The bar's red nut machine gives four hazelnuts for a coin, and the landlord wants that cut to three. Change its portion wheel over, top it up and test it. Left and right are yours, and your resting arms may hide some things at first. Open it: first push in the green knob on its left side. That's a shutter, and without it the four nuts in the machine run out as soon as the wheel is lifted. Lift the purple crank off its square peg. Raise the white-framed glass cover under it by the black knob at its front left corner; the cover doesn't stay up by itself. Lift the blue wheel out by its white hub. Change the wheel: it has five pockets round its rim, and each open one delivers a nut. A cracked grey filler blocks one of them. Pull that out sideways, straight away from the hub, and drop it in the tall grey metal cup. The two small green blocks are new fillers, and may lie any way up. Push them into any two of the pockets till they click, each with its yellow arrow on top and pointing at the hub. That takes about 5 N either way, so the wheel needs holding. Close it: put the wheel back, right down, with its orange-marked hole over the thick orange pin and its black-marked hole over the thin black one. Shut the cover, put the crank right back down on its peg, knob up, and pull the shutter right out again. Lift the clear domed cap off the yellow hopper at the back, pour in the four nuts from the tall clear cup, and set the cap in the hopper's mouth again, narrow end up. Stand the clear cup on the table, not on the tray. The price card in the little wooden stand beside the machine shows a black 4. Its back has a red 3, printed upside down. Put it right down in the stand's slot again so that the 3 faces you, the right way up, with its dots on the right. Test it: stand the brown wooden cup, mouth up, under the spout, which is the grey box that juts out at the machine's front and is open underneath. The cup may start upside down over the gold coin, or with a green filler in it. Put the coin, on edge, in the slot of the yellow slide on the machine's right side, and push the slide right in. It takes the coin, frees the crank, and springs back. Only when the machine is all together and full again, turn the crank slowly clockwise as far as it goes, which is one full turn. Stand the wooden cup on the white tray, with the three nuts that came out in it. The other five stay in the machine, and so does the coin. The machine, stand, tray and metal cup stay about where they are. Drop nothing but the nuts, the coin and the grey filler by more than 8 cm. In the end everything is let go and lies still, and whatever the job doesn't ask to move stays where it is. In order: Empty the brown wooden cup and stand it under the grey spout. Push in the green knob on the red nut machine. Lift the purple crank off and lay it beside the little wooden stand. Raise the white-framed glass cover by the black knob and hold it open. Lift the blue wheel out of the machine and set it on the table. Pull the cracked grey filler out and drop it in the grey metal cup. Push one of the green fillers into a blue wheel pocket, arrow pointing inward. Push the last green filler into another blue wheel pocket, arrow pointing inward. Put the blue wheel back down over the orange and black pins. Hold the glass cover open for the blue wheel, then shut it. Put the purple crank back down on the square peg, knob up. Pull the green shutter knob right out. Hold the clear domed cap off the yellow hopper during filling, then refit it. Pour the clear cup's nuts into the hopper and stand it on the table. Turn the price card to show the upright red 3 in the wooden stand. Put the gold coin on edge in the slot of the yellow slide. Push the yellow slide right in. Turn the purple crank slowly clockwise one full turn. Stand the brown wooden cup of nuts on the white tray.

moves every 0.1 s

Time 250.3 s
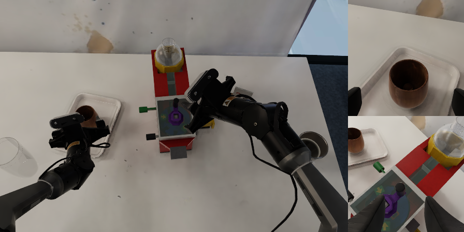C560 R512642345445559559563482576039 L429680349479551583596495527094

L506486488
L505494494
L504497499
L504497500
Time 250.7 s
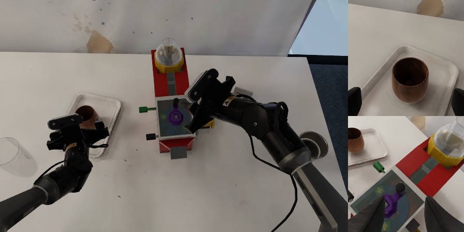C560 R512642345445559559563482576039 L429679347479552583596496527094

L504497500
L504497500
L504497500
L504498500
L503499501
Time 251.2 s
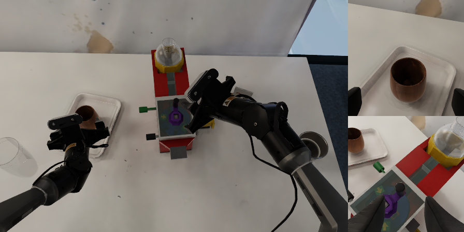C560 R512642345445559559563482576039 L430678347480552583596495527094

hold
hold
hold
hold
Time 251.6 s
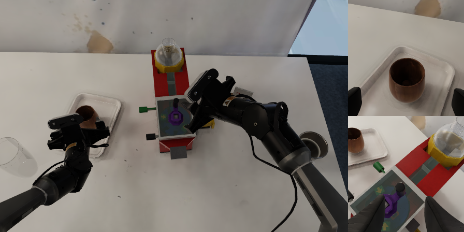C560 R512642345445559559563482576039 L431678347480552583596495526094

hold
hold
hold
hold
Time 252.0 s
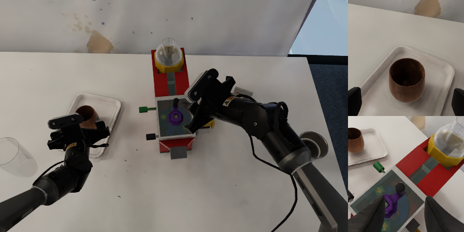C560 R512642345445559559563482576039 L431678347480552583596494526094

hold
hold
hold
hold
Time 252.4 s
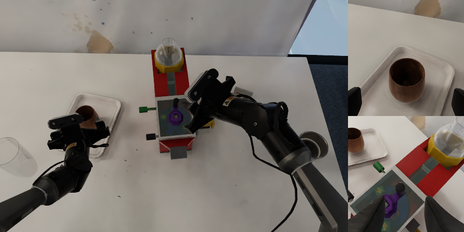C560 R512642345445559559563482576039 L431678347480552583596494526094

done
